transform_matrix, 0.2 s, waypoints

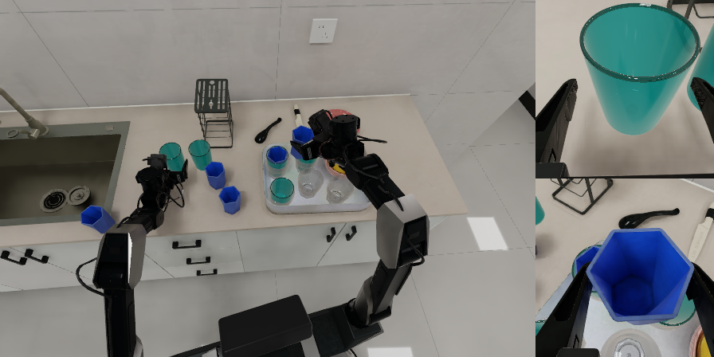R 480 -269 224, 84 30 -45, 34 -94 0, 67. L 619 146 62, 92 -29 -26, -30 -95 0, 95. Camera -3 -3 869, 49 -16 -85, -28 -96 2
right matrix: 0.423 0.340 0.840 0.480 0.157 -0.940 0.302 -0.269 0.893 0.004 -0.451 0.224; gripper: 0.067
left matrix: 0.243 -0.300 0.923 0.619 -0.081 -0.954 -0.289 0.146 0.967 -0.004 -0.256 0.062; gripper: 0.095

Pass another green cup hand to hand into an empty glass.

right matrix: 0.443 0.321 0.837 0.494 0.151 -0.947 0.283 -0.298 0.884 0.001 -0.468 0.209; gripper: 0.026
left matrix: 0.232 -0.300 0.925 0.627 -0.079 -0.954 -0.290 0.143 0.970 -0.006 -0.245 0.050; gripper: 0.082
